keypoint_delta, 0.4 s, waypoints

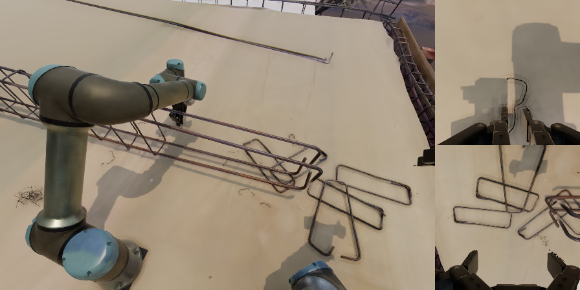R 498 382 239, 12 88 46, -96 -1 27, 87. L -205 780 764, -6 98 -20, -43 -20 -88, 21. Camera 800, 0 79 62, 100 0 0

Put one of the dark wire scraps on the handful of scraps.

L500504499501502504498500496
